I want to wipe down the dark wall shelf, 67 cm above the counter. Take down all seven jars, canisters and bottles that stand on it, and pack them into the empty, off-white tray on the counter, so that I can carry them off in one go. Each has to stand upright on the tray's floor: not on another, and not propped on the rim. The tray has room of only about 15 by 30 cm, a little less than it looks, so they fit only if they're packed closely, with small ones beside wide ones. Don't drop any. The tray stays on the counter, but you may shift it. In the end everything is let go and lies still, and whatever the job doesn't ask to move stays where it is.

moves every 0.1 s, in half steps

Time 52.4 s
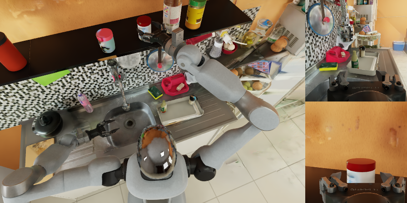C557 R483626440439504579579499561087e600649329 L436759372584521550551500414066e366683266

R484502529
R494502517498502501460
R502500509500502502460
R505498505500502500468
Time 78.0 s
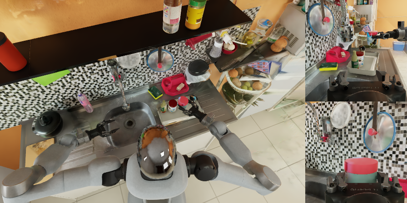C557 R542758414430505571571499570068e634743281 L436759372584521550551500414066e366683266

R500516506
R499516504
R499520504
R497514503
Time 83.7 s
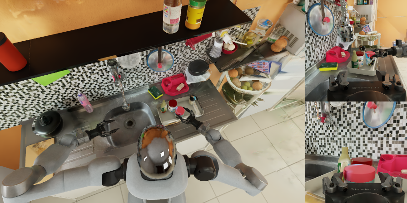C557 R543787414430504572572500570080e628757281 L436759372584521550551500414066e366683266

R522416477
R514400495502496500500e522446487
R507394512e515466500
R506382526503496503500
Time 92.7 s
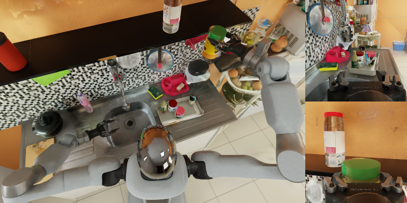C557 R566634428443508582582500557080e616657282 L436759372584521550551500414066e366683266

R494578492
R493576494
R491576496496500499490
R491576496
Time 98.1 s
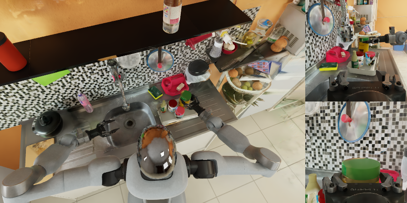C557 R551770434444508582582499557080e638733301 L436759372584521550551500414066e366683266

R500534500
R498526501
R496522501
R494524500
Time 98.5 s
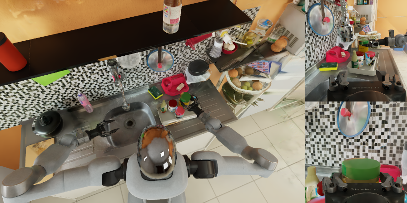C557 R550775435444508582583499556080e637737301 L436759372584521550551500414066e366683266

R494516500e493526496
R494514500e493522494
R496512501
R498514501
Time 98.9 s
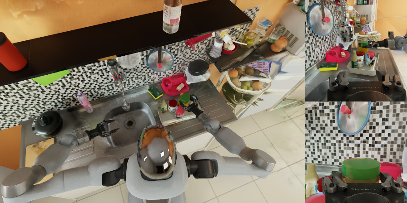C557 R550778435444508583583499556080e636741301 L436759372584521550551500414066e366683266

R496512499
R496510499
R496510501
R496506499
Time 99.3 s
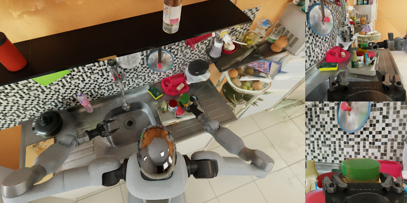C557 R550780435444508583583499556080e636742301 L436759372584521550551500414066e366683266

hold
R496498499
R496498499
R496498499
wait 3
R498498500498500500514
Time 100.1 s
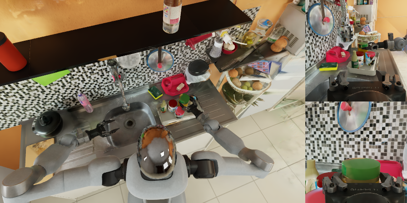C557 R549780435444508582583499556081e636743301 L436759372584521550551500414066e366683266

R498498500498500500511
R500500500500500500509
R504508499
R504508499
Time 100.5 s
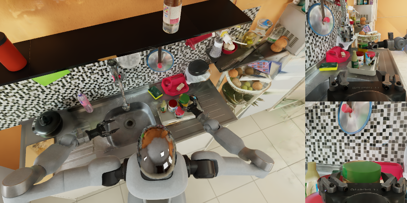C557 R549779435444508582582499557090e636742301 L436759372584521550551500414066e366683266

R502508499
R502506500
R509482490
R516458477
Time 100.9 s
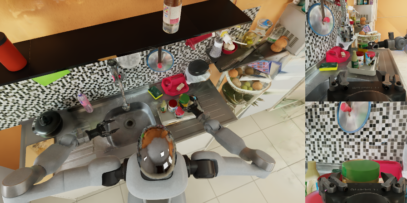C557 R550778434444509582583500556090e637737300 L436759372584521550551500414066e366683266

R518418467
R520398460
R511382466
R503384472502496499500
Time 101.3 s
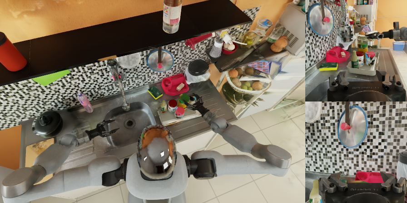C557 R555758428444508583583500556090e640710298 L436759372584521550551500414066e366683266

R495378480
R491376487e472366487
R484372492504496499505e470392478
R481372495506494500505
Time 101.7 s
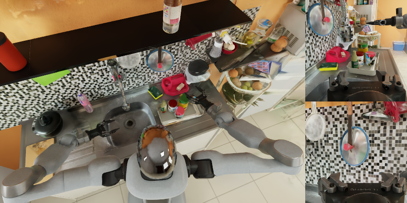C557 R554734426443507582582500557093e635686295 L436759372584521550551500414066e366683266

R482374500504496499507
R483372502
R481370501504496499505
R481370501506496500500
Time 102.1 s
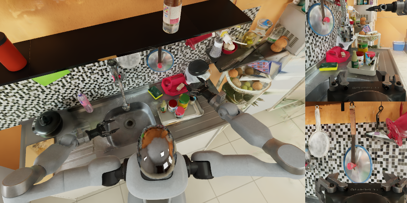C557 R551710427442507581581500559099e631677288 L436759372584521550551500414066e366683266

R485370502
R486368499
R486368499e493492480
R486368499504498501500e495494488
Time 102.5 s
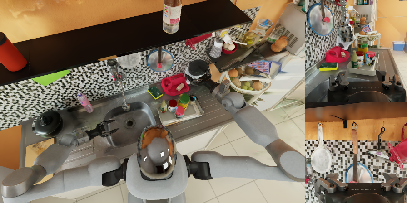C557 R548686427441506581581500559100e628673284 L436759372584521550551500414066e366683266

R483366502
R480370505
R479374509504500501500
R479376511e481466520
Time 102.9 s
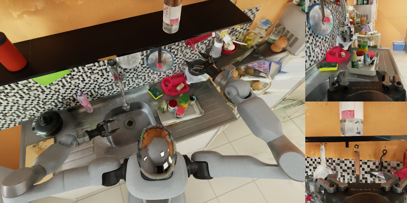C557 R544661428441504580580500559100e624666285 L436759372584521550551500414066e366683266

R479376511504498501500e480466524
R479372511
R478374513
R476374513504500501500
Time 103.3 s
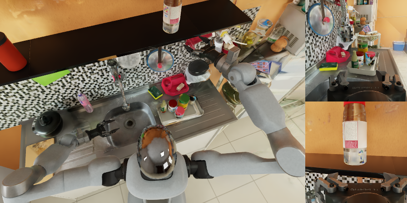C557 R540637430440503580580501560100e618657289 L436759372584521550551500414066e366683266

R476376515e463458532
R475378517e460458535
R474376520504500501500
R472378522
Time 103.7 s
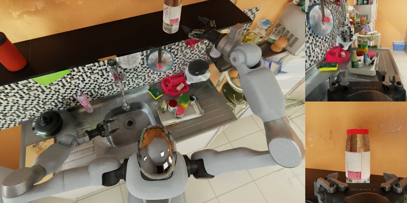C557 R534614433440502580580500560100e609648296 L436759372584521550551500414066e366683266

R470402528504500501500
R469422532
R482462522
R494484509
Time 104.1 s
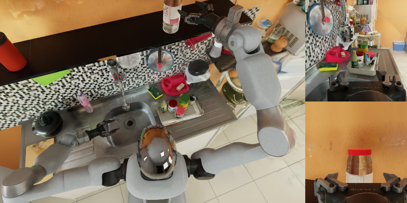C557 R530602438440501580580499560100e600642302 L436759372584521550551500414066e366683266

hold
hold
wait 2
R485500519
R473500541
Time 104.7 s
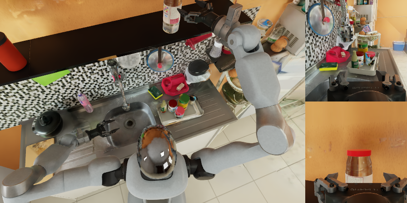C557 R528602440440501580580500560100e599641304 L436759372584521550551500414066e366683266

R462502554
R461500556
R459498556
R465498551
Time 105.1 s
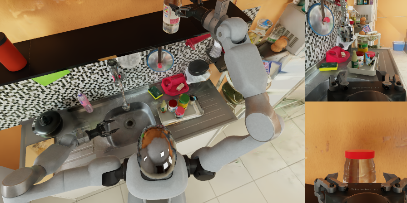C557 R520602451439501579579500561100e592639313 L436759372584521550551500414066e366683266

R477498533
R483496527
R483494527e490504531
R481498526e492506531
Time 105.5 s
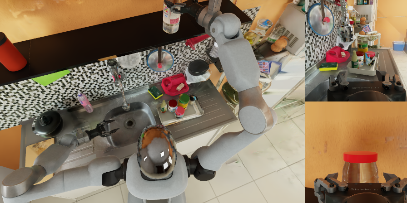C557 R516602457439501579579500561100e588638319 L436759372584521550551500414066e366683266

R490500514500500502460
R499498506500500500460
R502498500502500500468
R502498500502500500482
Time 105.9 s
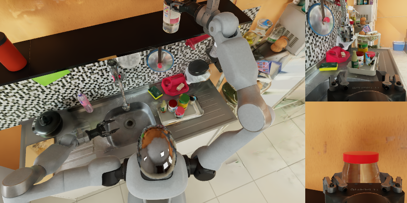C557 R515602458439500579579500561079e588639321 L436759372584521550551500414066e366683266

R502500500500500500482
R504500501500500500482
R502490500
R500482500
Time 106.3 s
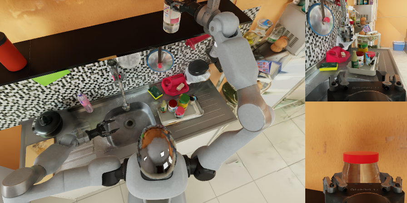C557 R515601458439500579579500561079e588639321 L436759372584521550551500414066e366683266

R500470500
R498466500
R500476500
R500490500
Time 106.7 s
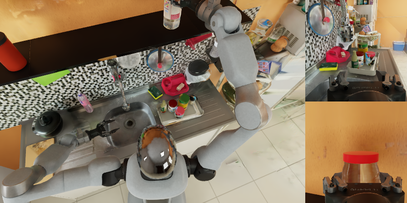C557 R515596458439500579579500561079e586638322 L436759372584521550551500414066e366683266

hold
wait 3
R513494481
R528486462
R542480447
